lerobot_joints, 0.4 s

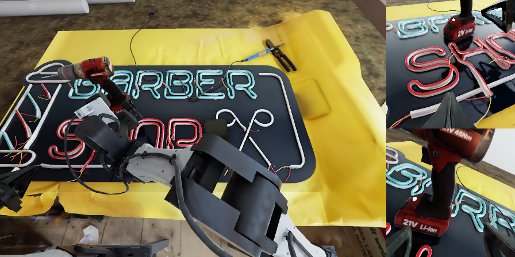R joints 61 135 91 26 42 -7, 395 251 123, 93 29 -23, 35 -88 32, 80. L joints 77 110 59 -60 68 111, 213 451 94, 87 -34 -35, -36 -93 1, 0. Camera 72 13 558, 50 1 -87, 0 -100 -1
{"right_j1.pos": 61.2, "right_j2.pos": 134.9, "right_j3.pos": 90.6, "right_j4.pos": 26.3, "right_j5.pos": 42.3, "right_j6.pos": -7.0, "right_grip.pos": 81, "left_j1.pos": 76.7, "left_j2.pos": 110.2, "left_j3.pos": 59.2, "left_j4.pos": -59.9, "left_j5.pos": 68.3, "left_j6.pos": 111.4, "left_grip.pos": 0}

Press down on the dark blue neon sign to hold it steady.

{"right_j1.pos": 61.2, "right_j2.pos": 135.3, "right_j3.pos": 91.2, "right_j4.pos": 25.7, "right_j5.pos": 42.2, "right_j6.pos": -7.1, "right_grip.pos": 82, "left_j1.pos": 76.7, "left_j2.pos": 110.2, "left_j3.pos": 59.2, "left_j4.pos": -59.9, "left_j5.pos": 68.3, "left_j6.pos": 111.4, "left_grip.pos": 0}
